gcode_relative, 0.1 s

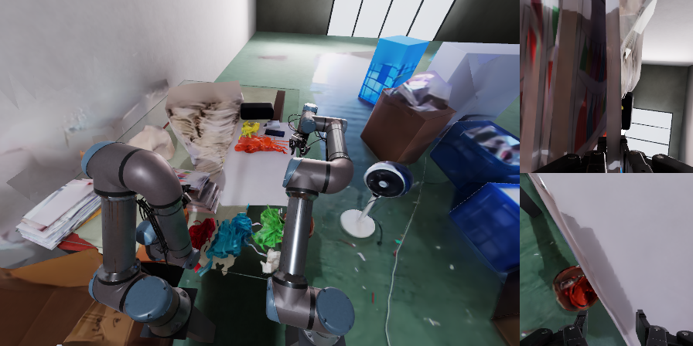R 828 -245 103, -12 11 -99, 66 75 1, 53. L 470 315 174, 95 -16 -28, 29 5 96, 16. Camera -129 -55 923, 69 3 -72, 5 -100 1

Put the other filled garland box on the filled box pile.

T2 G91 G1 X-0.2 Y-0.1 Z-3.8 A0.3 B2.7 C-0.6 S35.4
